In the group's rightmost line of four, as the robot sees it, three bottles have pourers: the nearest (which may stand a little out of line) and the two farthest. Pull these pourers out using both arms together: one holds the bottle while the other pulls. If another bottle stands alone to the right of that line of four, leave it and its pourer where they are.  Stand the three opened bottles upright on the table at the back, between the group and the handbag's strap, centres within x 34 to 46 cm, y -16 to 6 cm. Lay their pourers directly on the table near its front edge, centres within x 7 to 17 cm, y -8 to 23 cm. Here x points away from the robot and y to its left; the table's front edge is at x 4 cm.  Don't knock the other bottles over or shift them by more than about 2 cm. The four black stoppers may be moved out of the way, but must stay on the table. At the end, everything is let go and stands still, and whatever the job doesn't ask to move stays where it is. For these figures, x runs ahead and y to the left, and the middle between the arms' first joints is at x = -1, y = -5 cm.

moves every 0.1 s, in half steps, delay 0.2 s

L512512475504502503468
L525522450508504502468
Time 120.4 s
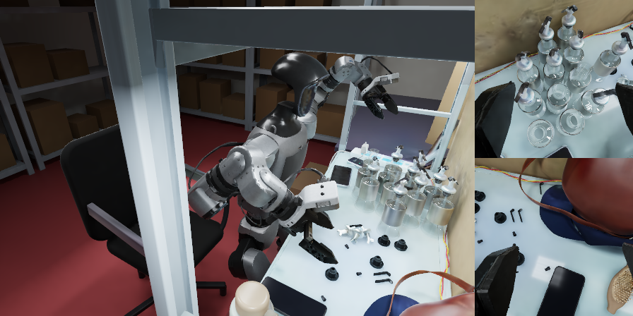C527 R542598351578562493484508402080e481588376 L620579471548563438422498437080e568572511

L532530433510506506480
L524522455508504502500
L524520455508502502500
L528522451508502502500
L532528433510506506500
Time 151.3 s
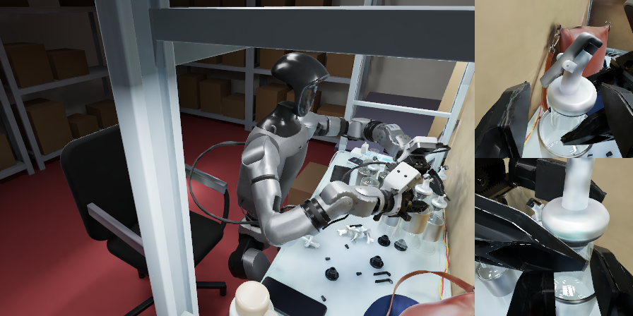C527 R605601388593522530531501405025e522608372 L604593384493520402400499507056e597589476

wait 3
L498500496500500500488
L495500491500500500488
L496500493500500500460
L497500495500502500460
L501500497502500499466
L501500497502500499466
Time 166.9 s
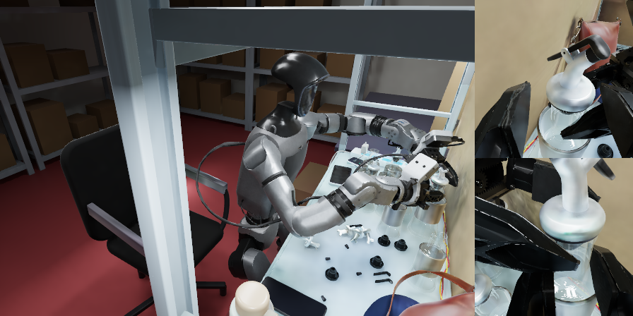C527 R619601397593522530531500405025e537607378 L619593394493521402400497507055e596586480

L496490497
L499494498
hold
hold
hold
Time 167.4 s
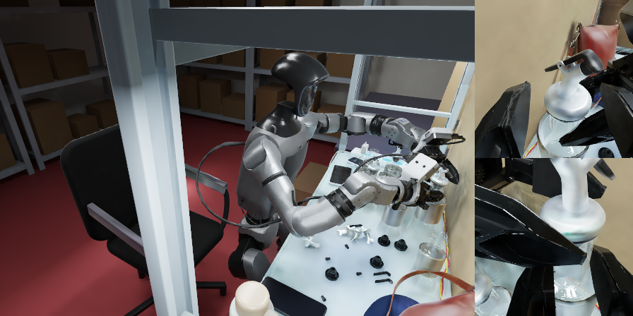C527 R619601397593522530531500405025e537607378 L618591393493520402400498507055e596586480

L501506497500500500489
L502512495500500500489
L502510495500500500460
L504512500503500501460
L504510503504500503466
L504510503504498503466
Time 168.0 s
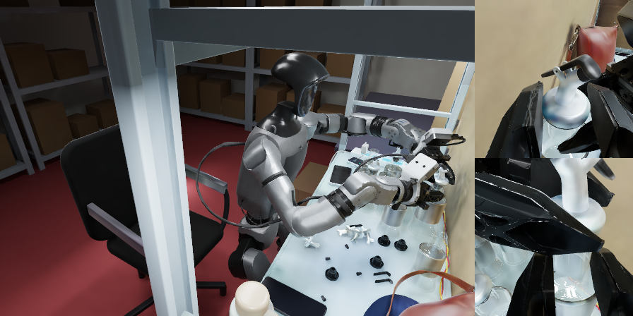C527 R619601397593522530531500405025e537607378 L618591392492519402400500508035e596586479

L504510503504498503466
L504504503
L504498503
L504480503
L504462503
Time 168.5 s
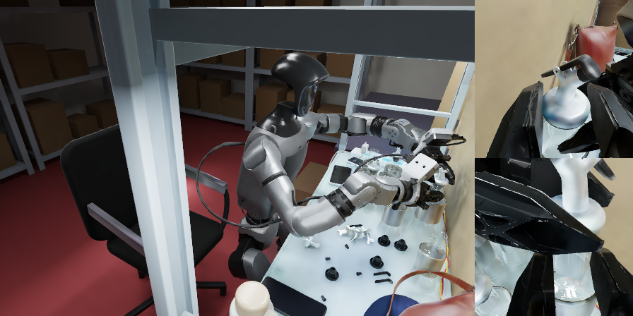C527 R619601397593522530531500405025e537607378 L618591392492520402400499508035e596585479

L504442503
R497510499 L501428502
R497520499499500507490 L500440500493500499490
R496528497501502511490 L500452500490500499490
R495534496500502512490 L499460498487500498490
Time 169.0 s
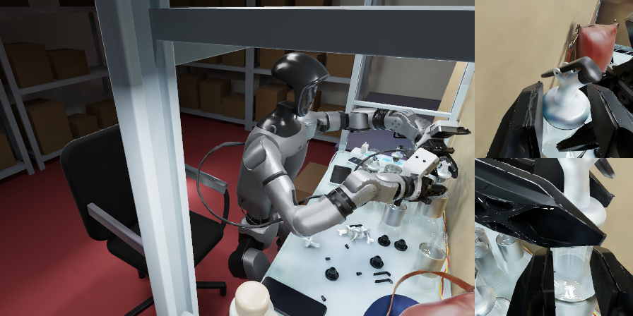C527 R619596397594516531532499405025e537606378 L618586393492525404400497507035e596582478

R495532496500502512490 L499460498486500496490
R497528495500502509490 L499464498488500495490
R503496496 L499488503
R504490498 L501496502
R502494499
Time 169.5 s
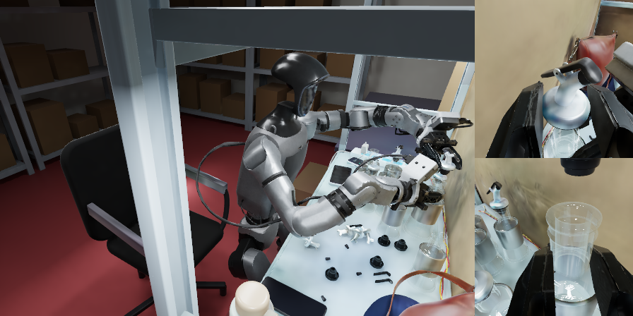C527 R619601397592523531531501405025e537607378 L619581392493521402400499507035e596580478

R500494500
R500496500
hold
hold
hold
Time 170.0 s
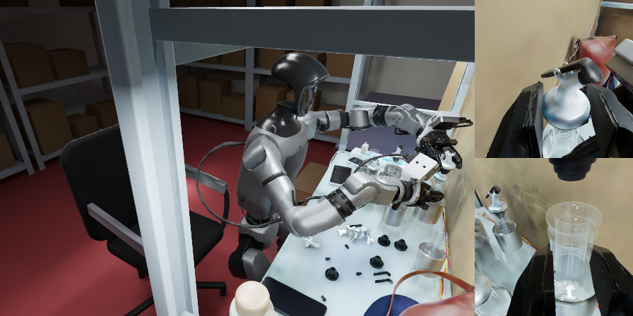C527 R619601396593522530530501405025e537607378 L619580393493520402400499507035e596580479

R501504502 L485506526508504498490
R501512502 L472512554518508495490
R500518500 L459520570526512493490
R500518500 L466518546520510496490
R502516499 L464530542520510496490
R504518500 L459544545525510496490
R503524501 L454552557530510493490
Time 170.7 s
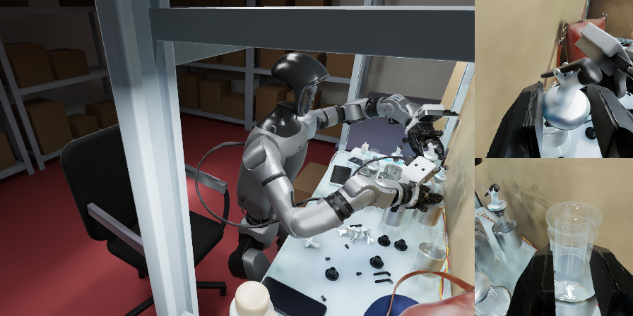C527 R619602396593521530530501405025e536608379 L612581403488531406401502513035e593577487

R502518499 L465544537523508497490
R502516499 L465550528523508497490
R503518501 L461558525524508494490
R503522501 L454572532530508493490
R501518502 L467558523522504495490
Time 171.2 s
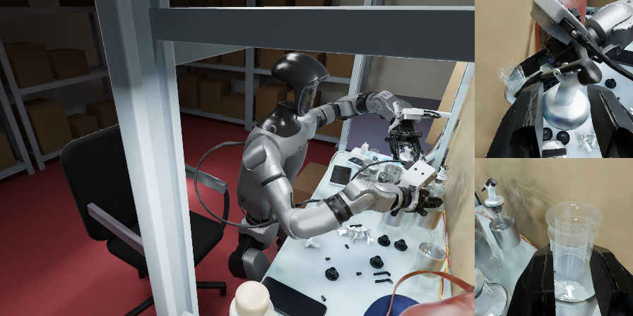C527 R619605396593521530530501405025e535609379 L604588411484544412402505520035e590576493

R505518502 L468560520523504497490
R509520504 L464568522525504496490
R513524507 L455578527529506495490
R508518507 L469562522521504497490
R519516510498498501490 L466560521521504497490
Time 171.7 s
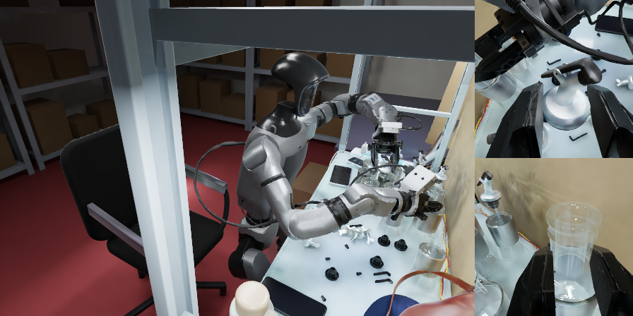C527 R621609397593521530530501405025e536610380 L593600416481560422404507528035e587575497

R529514516 L462568523523504497490
R537514521 L454578528528506494490
R527502517 L467560523521504497490
R529504516497496499490 L465560524523504497490
R533506519 L458566523526506497490
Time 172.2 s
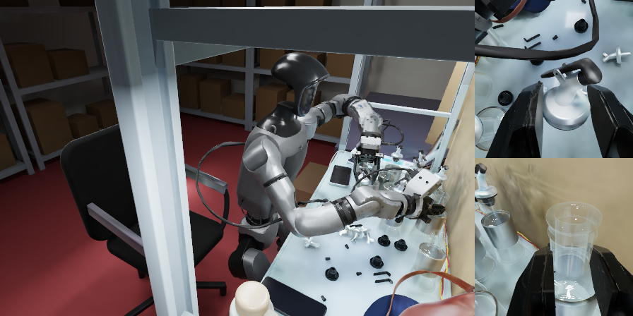C527 R626612399593521530530503405025e539610384 L584612420481571432407508535035e587576497

R540506524 L447578529530508497490
R527502517 L465560524522504499490
R521512514 L466560525523504497490
R518518513495496498490 L460566526525504496490
R524522519495494498490 L446576531529508495490
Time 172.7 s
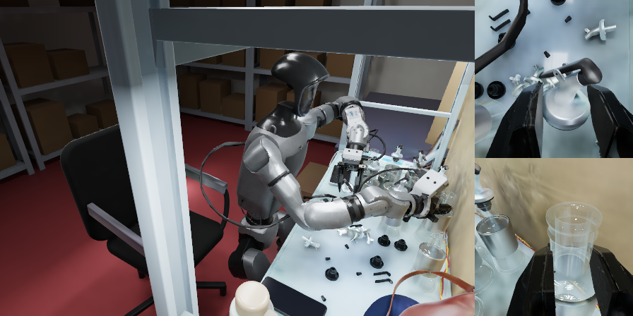C527 R632615402593522530530503405025e544609387 L575622423481580443409507540034e590577493

R518514513495496498490 L465558528523502497490
R510514510 L463560529526504497490
R504514507 L458566532528504496490
R503518510 L446574534529508495490
R500516509 L465558533525502496490
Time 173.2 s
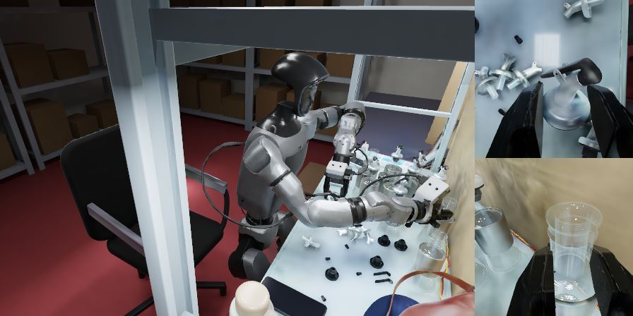C527 R635619403593522531531502405025e546609390 L565634426482588457412505547034e594581484

R498516508 L467560532520502498490
R498516508 L467570532513500500490
R500516509 L459574529512500500490
R500512509498498501525 L477558520506500499490
R498508508498498501525 L490544515
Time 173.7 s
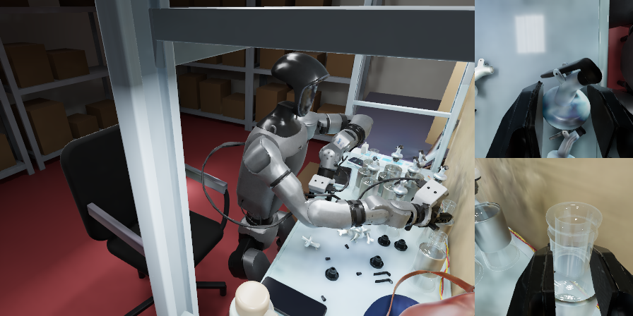C527 R635622403593521531531502405025e546610391 L557647431483593467413501549034e597588474

R498504508498496501521 L501528511504500498514
R498508508 L497518511504502500510
R498508508 L493512513505502502508
R498508505 L493510513
R498508505 L492510514
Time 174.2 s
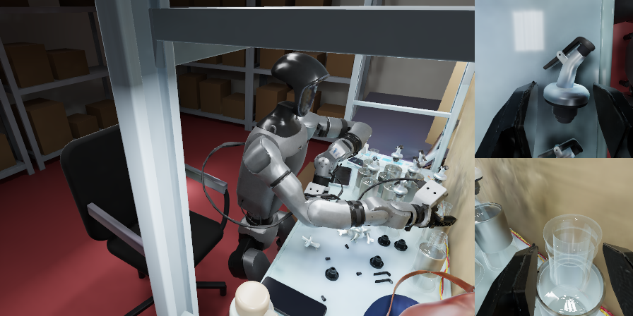C527 R635622404593520532532502405049e546610391 L556651431484593467413503549044e596593472

R498504505 L492510514505504502500
R472496495 L494508510
R447490486 L497504506
R436482487 L509474504494500506512
R445478496 L521446500484498509512
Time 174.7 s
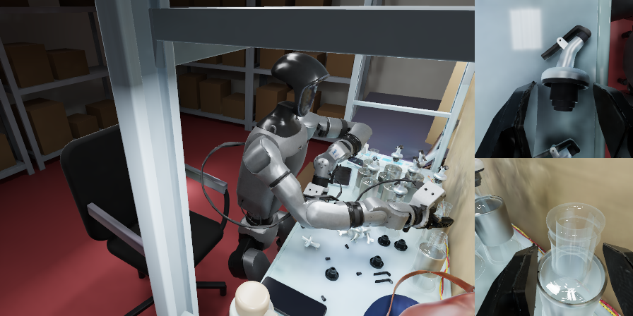C527 R630623402592523532532500405049e543611389 L556652432483594469413501550044e596592475

R451478493 L528422494476498511507
R467482493 L512442489481502508500
R467484493 L517444486481500508500
R462486489 L525438484480496509500
R452488483 L542426482475492509500
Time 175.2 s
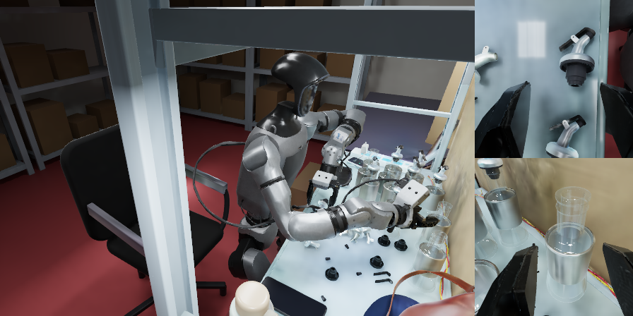C527 R621620401592522533534500406049e533615383 L560641432477589460412499548055e593584487

R466486489 L527446483481498506500
R466488496504500498506 L529444482482496505500
R458490498502500499506e464514497 L535436481479494507500
R449490498 L549422480474490507500
R465488499 L535444485482494505500
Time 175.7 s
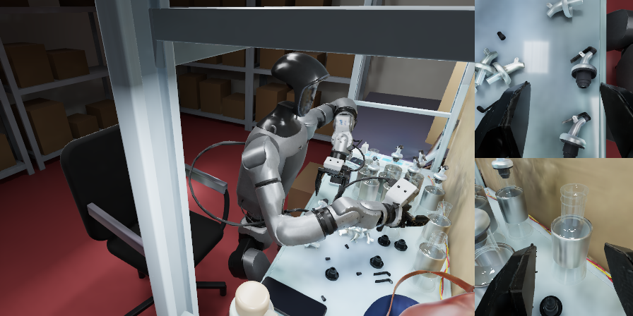C527 R612619400591522534535501406055e526616380 L567628430475581447409499542055e587578498

R467490506501496497500 L537444484482494505500
R461496517502490499500 L544438485479492507500
R452498524502484499500 L559424484474488507500
R467498518503488501500 L543444488480492504500
R469498523504490500500 L549446489481490503500
